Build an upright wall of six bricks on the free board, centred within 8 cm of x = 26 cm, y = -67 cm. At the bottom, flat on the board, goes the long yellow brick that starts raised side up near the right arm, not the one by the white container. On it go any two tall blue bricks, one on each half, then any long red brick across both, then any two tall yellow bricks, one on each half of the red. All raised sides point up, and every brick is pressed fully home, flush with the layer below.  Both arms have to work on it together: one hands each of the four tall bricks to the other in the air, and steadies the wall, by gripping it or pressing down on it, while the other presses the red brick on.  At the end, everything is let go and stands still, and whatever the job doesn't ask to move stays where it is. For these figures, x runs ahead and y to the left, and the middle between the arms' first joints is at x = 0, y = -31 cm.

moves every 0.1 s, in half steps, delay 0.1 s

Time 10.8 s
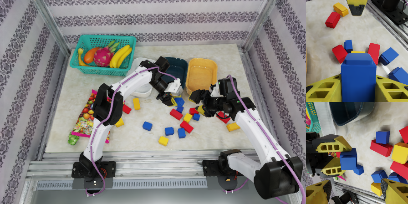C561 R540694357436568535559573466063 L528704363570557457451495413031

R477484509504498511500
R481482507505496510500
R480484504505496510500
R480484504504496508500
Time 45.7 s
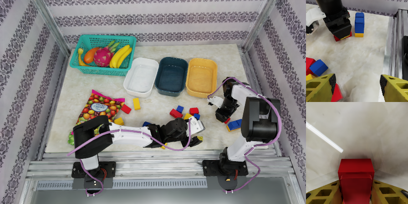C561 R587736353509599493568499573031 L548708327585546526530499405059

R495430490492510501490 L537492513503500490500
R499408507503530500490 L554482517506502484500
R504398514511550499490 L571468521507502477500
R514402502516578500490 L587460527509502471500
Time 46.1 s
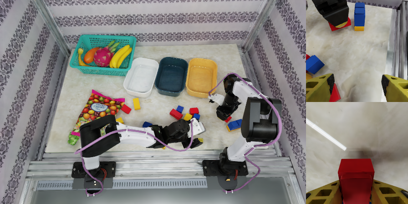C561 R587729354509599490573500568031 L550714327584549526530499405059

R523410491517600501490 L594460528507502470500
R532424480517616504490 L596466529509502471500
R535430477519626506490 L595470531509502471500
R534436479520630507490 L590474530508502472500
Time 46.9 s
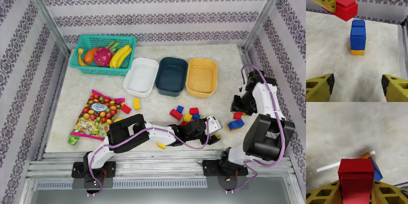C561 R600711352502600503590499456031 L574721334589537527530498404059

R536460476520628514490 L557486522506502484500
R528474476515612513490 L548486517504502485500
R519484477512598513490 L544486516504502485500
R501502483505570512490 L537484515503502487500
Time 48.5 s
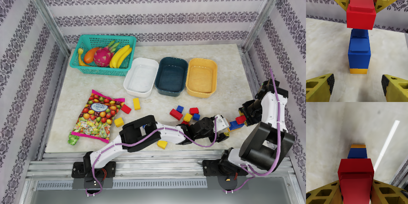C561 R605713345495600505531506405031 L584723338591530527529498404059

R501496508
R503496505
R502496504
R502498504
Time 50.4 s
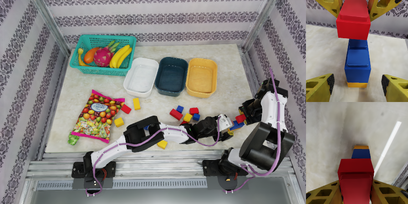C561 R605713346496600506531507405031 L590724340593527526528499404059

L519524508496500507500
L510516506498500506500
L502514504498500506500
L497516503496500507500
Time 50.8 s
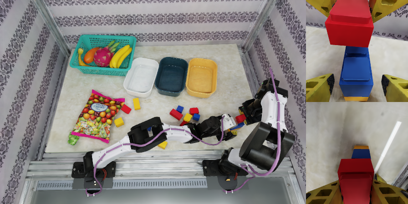C561 R605713346496600506531507405031 L594725341593526526527498404059

L496518502498500509500
L495518503498500509500
L496518502498500509500
L496516502498500506500
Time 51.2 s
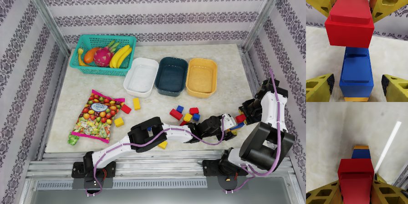C561 R605713346496600506531507405031 L594726341592528526527498404059

L497512500
L497506500
hold
hold
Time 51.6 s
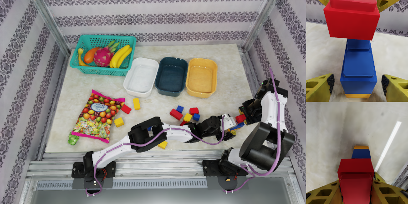C561 R605713346496600506531507405031 L594727341592530525527498404059

hold
hold
L500500500500500500460
L500500500500500500460
L500500500500500500460
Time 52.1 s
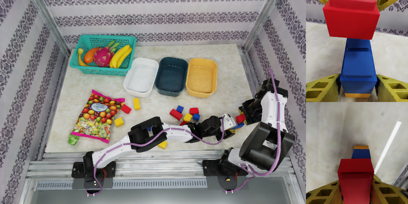C561 R605713346496600506531507405031 L594727341592530525527498404031

L500500500500500500470
L500500500500500500470
L500498500500500500470
L500500500
L500504500
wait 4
R497504497496500502490
R493506496
R488514492492500504490
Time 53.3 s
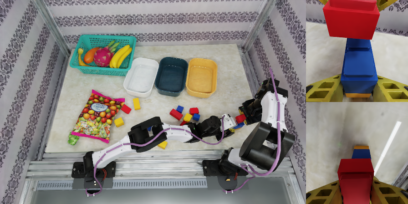C561 R605713346495600505531507405031 L594727341592530525527498404031

R483520489490500505490
R479528485486500507490
R477532481484502507490
R478532479484502507490
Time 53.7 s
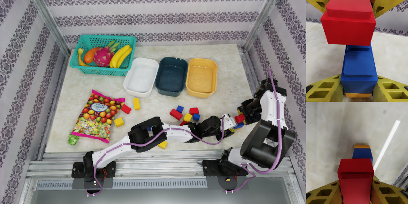C561 R604715346494600503532505405031 L594727341592530525527498404031

R480528478486502507490
R484522479489504504490
R486518480492504504490
R487516481492504504490
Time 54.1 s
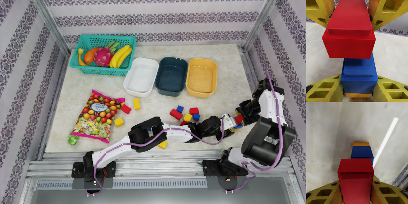C561 R602717346493600500533502405031 L594727341592530525527498404031

R489516482492504504490
R489514482492504504490
R489514482492504504490
R490512484493502502490
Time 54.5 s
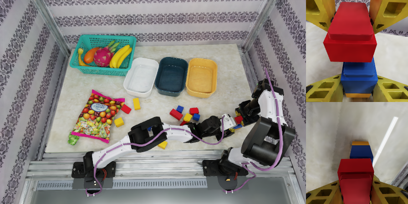C561 R602718345492600499532501405031 L594727341592530525527498404031

R493508489
R498502493
hold
hold
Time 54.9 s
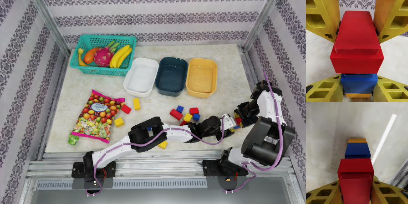C561 R601719344491600497531500405031 L594727341592530525527498404031

R500504497496500502490
R498508496
R498512496493500505490
R498514496492500504490
R498514496492500504490
R498512496492500504490
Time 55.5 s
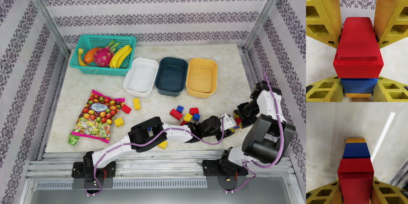C561 R601720343490599494531498405031 L594727341592530525527498404031

R499520492490500502490
R499530486487500502490
R500536482486500501490
R499542476485500503490
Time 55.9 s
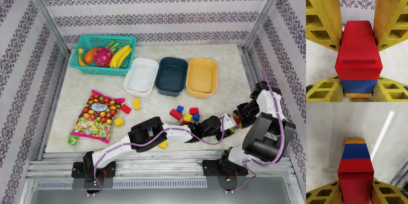C561 R601721343489599493531497405031 L594727341592530525527498404031

R499544476483500501490
R498546475483500501490
R499542476484500500490
R501540477486500501490
R500528484489500501490
R499514492494500500490
R500506494496500502490
R500498497499500502490
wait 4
R500500497499500502520 L500502500500500500522
R500500497499500502520 L500500500500500500522
R500500497499500502518 L500500500500500500519
L502488501
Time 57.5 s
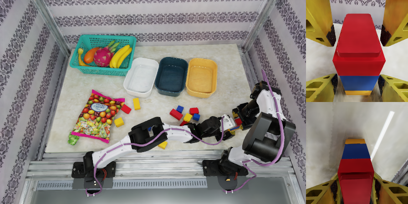C561 R601721343489599493531497405049 L593730341591532525527498404051

L504472501502500494500
L504468501502500494500
L504470501502500494500
R496490492496498502500 L500462500504500493500
R492480485493498502500 L494454498504500493500
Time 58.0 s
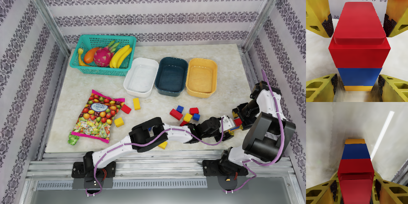C561 R601721343489599493531496405049 L593732341591533525527498404051

R493458484492500504500 L472452492503500503500
R496438489 L453446484502502513500
R502424501 L427422478505506531500
R502422504504498498500 L408412472507508548500
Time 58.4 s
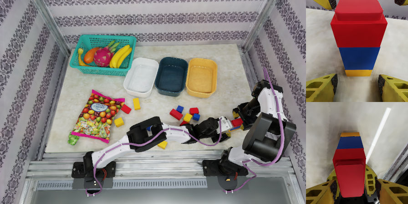C561 R600716342487599489531494405049 L587731339588541524526500404051

R502434504 L388402465512514563500
R502448504505500497500 L373406461515518575500
R500464500 L354438455515522584500
R498474499 L343464453515526591500
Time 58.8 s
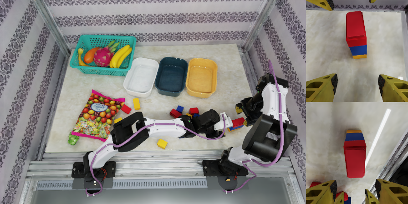C561 R600709343488599490531494405049 L573713335576562521517512402051

R501480498 L326492452512530594500
R502480501505500497500 L313504449511534596500
R503480503505500497500 L305508445508538596500
R502480504507498498500 L305502445506540595500
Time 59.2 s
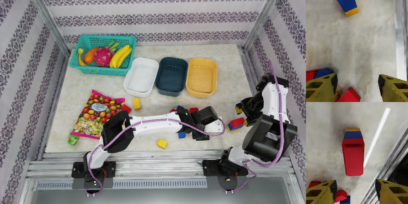C561 R600709342487599489531494405049 L552714330546588514495518402051

R502482504507500498500 L310494446503544589500
R502488501 L311490447502546588500
R500494500 L324488451498544580500
L336488455498540574500
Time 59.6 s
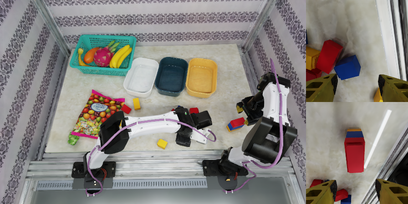C561 R600706343489599492531496405049 L531716324511599508469511405051

L364488463496532560500
L381488467496526551500
L407486476498518540500
L426482482499512528500
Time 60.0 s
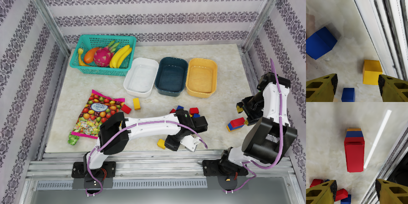C561 R600706343489599492531496405049 L520717320492600505457501410051

L440480484500508521500
L446480486500506518500
L451478487501504517500
L451478487501504517500
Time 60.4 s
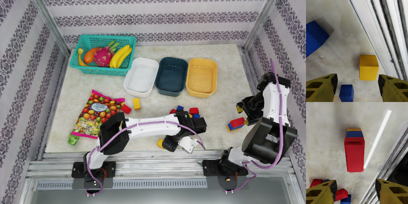C561 R600706343489599492531496405049 L519718320490599505455500411051

L451478487501504517500
L458480488500504516500
L468486491500502513500
L475494495499500510500
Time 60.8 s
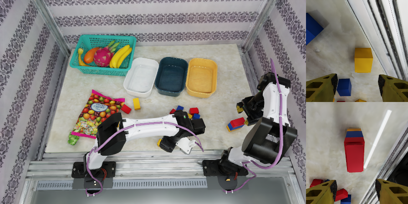C561 R600706343489599492531496405049 L515715319486599506454498411051

L486500498499500507500
L493502499
hold
hold
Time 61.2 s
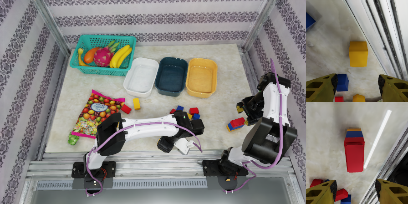C561 R600706343489599492531496405049 L513715318482598505454497411051

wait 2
L507514504501500496500
L512528505502500491500
L510550506502500491500
L516562509502500488500
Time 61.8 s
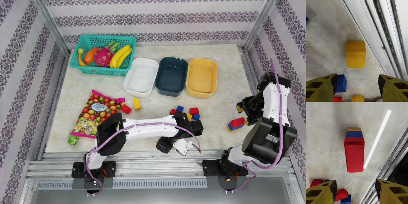C561 R600706343489599492531496405049 L510719318479598505454495412051

L522562511503500487500
L523560509503498487500
L523552509503498490500
L521546510502498491500
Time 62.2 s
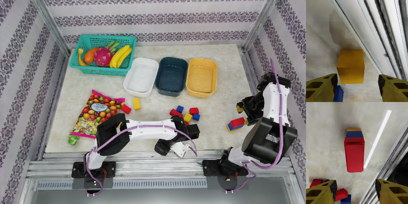C561 R600706343489599492531496405049 L509726318480598505453495412051

L519538508502498494500
L516534509
L515530507
L512528508
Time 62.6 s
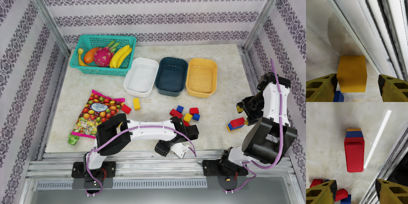C561 R600706343489599492531496405049 L510728318482598505453496412051

L512528508
L512526508
L512526508
L510524506
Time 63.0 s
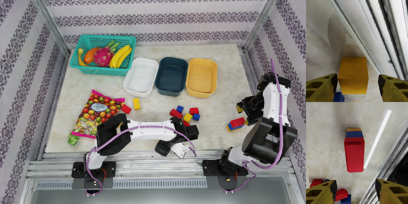C561 R600706343489599492531496405049 L511728318483598506453497412051

L506520502
L503512500
L502504501
hold
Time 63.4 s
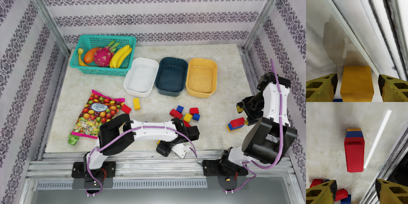C561 R600706343488599492531496405049 L512731318483598506453497412051

hold
hold
R496498505503498500500 L498500499499500502460
R489498507506498502500 L498500499499500502460
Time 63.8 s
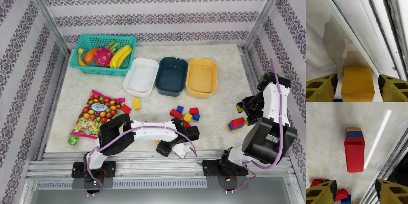C561 R600706343489599492531496405049 L512731318483598506453497412033

R479494509510496503500 L493490496499500504468
R470492511515492504500 L487480497498500506470
R457488511522490505500 L485460496496494507470
R446484512525486508500 L485440493495490506470
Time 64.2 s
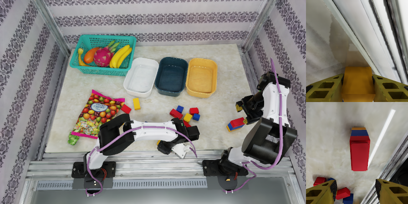C561 R599705345487599497532501405049 L511731318482598506453497412031

R433486508528484510500 L498424499494472498490
R426486513530482515500 L506418505492454491490
R417486514533480517500 L511424518487426484490
R414482518535478517500 L515432523484406479490
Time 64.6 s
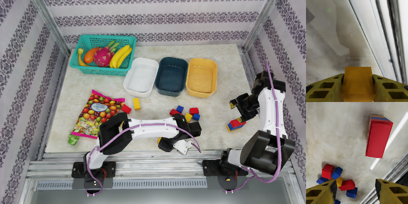C561 R588701347482598511541518411049 L513723321484599503468498405031

R411482519537478518500 L515442526478392479490
R409480520537476521500 L518450526474384481490
R411480521536476523513 L522452524470380483490
R412478523537476524513 L525458524466380484490
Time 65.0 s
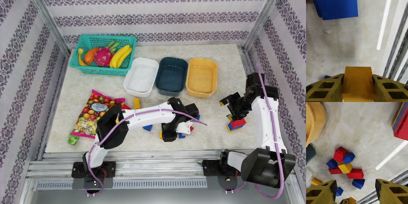C561 R575697350471593524551536422055 L513717330497600491521492403031

R411478524536474525507 L527464523462380486490
R411476524538472527500 L529466525459380489490
R411474524538470527500 L533462526455380491490
R411472524538470527500 L535460527452382491490
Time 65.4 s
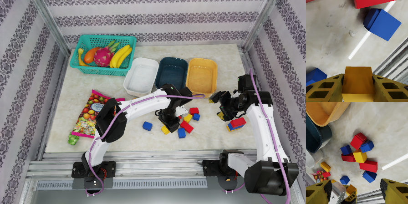C561 R564694352459585532556551435061 L515715336510598481565480427031

R414472524535470527500 L534458528448382493490
R417472527533472526500 L534456531446384493490
R424478525530474523500 L537454534443386493490
R427484522527476523500 L540454536438388492490
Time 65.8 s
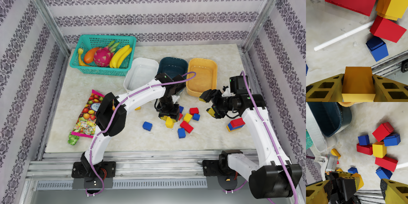C561 R550691355444575536558566453061 L517713343527592472594469487031

R433490520523480519500 L543452539436390492490
R439492519520482517500 L549450544434392491490
R449496517517486514500 L551448551432396490490
R457504516512490513500 L553446555431398489490
